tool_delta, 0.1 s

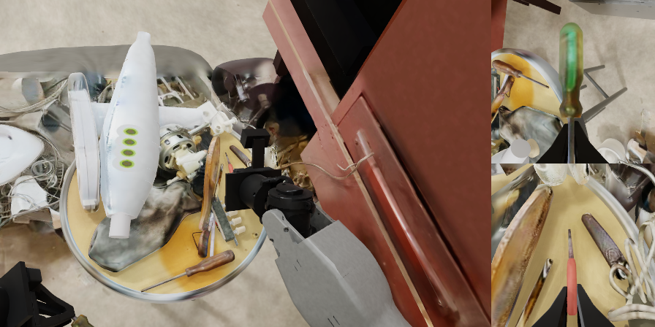R 91 584 317, -26 73 63, 96 12 25, 8. L -139 517 58, 59 80 11, -67 57 -48, 5. Camera 600, 16 85 51, 98 -19 0

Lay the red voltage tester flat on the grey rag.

R502500495500502500497 L500500500500500500495
